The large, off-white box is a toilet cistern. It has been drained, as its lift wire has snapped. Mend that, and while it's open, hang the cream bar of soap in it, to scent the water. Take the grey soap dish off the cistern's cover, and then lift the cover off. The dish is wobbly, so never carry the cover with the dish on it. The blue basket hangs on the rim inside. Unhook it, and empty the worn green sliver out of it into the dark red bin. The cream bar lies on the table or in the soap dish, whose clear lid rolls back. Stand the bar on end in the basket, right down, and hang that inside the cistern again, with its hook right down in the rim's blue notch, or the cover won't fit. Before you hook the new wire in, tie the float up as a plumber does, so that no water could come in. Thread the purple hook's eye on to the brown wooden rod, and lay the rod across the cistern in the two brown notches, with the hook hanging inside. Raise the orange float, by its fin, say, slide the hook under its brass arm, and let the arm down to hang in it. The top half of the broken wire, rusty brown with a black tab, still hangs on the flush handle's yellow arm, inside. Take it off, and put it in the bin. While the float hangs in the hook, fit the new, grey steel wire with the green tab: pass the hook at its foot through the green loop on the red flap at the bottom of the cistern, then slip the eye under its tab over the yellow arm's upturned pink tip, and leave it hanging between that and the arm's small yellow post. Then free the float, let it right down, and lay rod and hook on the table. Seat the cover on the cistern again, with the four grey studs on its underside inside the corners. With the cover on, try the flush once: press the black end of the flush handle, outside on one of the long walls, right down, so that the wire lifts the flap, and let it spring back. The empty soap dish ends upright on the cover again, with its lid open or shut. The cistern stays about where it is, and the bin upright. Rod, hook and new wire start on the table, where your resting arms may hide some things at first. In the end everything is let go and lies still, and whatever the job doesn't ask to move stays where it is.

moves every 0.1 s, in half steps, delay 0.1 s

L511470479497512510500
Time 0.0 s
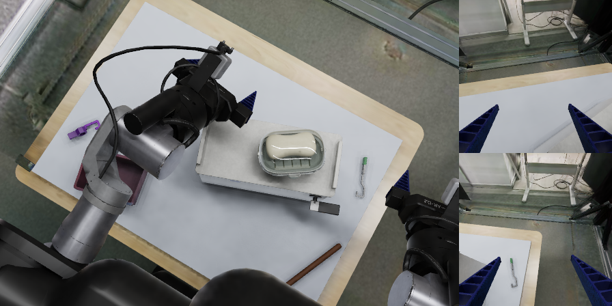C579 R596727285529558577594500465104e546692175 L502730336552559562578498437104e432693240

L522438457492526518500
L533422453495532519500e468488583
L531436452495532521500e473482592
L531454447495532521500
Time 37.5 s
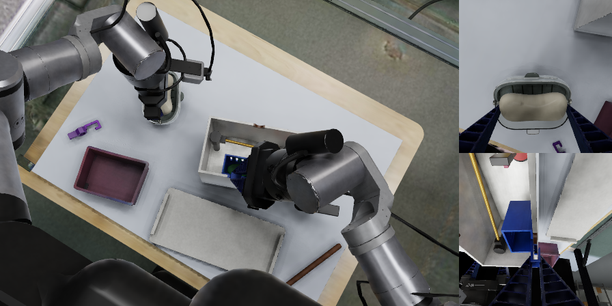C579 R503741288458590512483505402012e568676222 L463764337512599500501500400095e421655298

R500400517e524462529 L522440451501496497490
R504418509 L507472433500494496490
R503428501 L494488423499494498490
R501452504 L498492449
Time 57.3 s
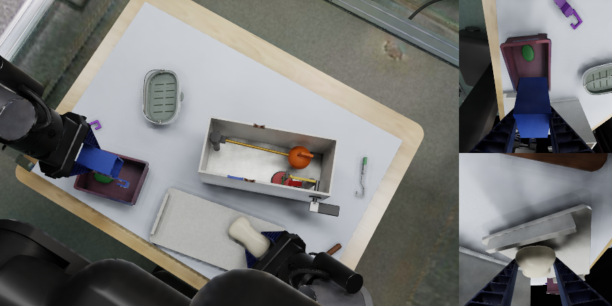C579 R515776256463587533433500426050e552691170 L434743295527596490533501594042e385660247

R498498501502500499460 L540468508494498479490e510516505
L540470504494498479490e513518506
Re516498502 L546468504493500475490
Re519498504 L540470504494500479490
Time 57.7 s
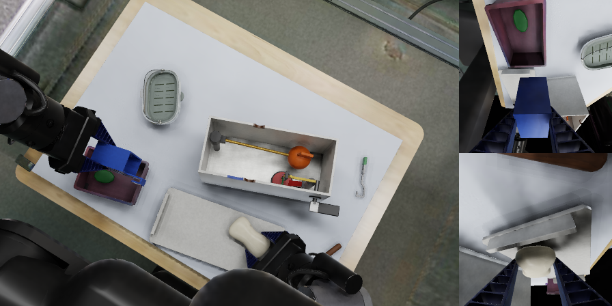C579 R515776256464587533432500426050e552690170 L443736296544589485533500594042e386662249

L521484505496498489490
L519488504496498491490
L522486502496500489490
L520484503498500488490
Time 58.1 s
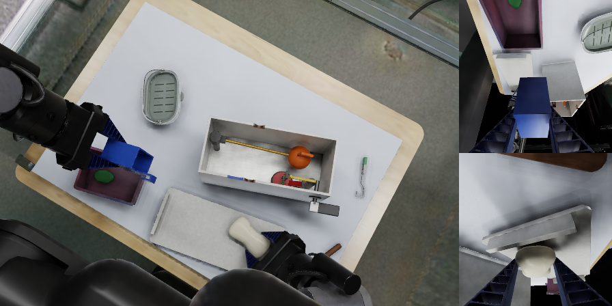C579 R515776256464587534433501426050e554690171 L449732296552583482532500595042e387664250

L516488502499500492490
L513490501498500494490
L513492501497500493490
Re512498504 L511494500497498493490
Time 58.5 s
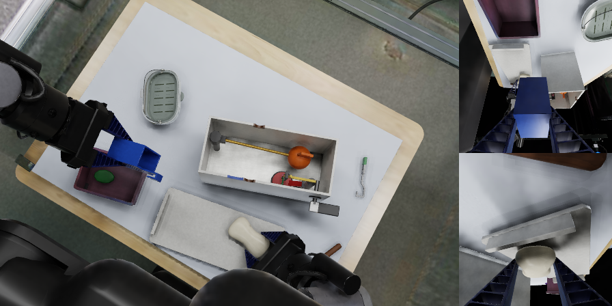C579 R515776256464587534433501426050e554690171 L453729296557580480533500594042e388665251

Re515498505 L511494500
L511492502498500494490
L509492501
hold
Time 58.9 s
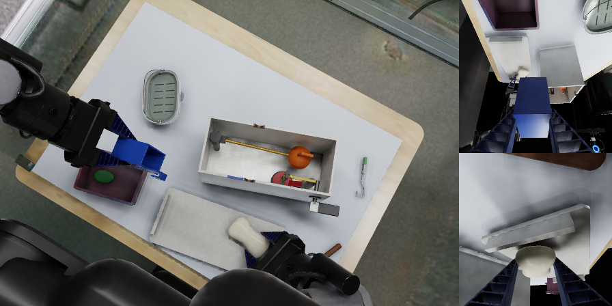C579 R515776256464587534433501426050e556690171 L455728296560577479533500595042e389666252

hold
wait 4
R501470502 L516496502497500499490
R503440501 L532494505494500496490
R504428505502498499490 L541492506494500496490
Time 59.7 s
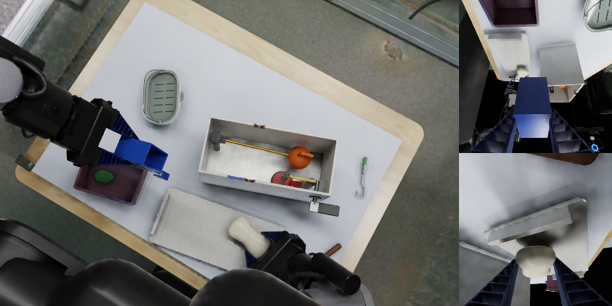C579 R515770257464587533433500426050e557689170 L458727297562575478532501595042e390667253

R503456503 L525496503
R516460513505490492490 L529494504495502498490
R530452516509484484490 L540492504492502497490
R529450525511486485490e514498510 L538492505494500496490
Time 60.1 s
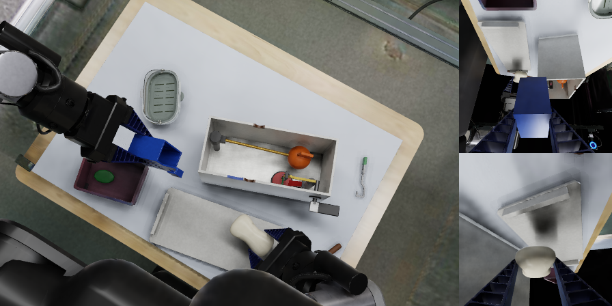C579 R518760259466588534438507422050e560688170 L465725297563573474533505594042e393669257

R531452525509484484490e514498514 L540492504492500495490
R537448529512482480490 L547490506492500495490
R532456526511484483490 L539492507494500496490
R532460522509484484490 L539492507494500496490
